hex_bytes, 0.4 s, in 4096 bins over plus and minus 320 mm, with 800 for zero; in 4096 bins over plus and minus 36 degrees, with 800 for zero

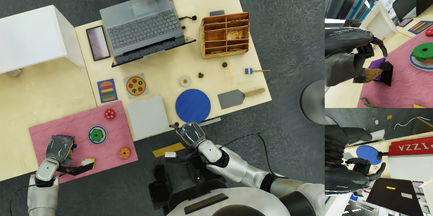R 69 1166 -48, -34 94 7, -53 -25 81, 70, tips 23 94 133, 19 170 137, 2 107 74, -20 110 78, -39 109 74. L -399 1179 -95, -18 98 2, -11 0 -99, 42, tips 55 -107 118, 61 -156 130, 28 -105 68, 7 -114 72, -12 -119 68. Camera 1263, 0 100 6, 100 0 0

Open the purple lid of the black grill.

80080080080080080034B80080080080080080080080080080080080080080080080C80082A8147F17EDE4F8027C87DA7E48637F7800800800800800800800800800
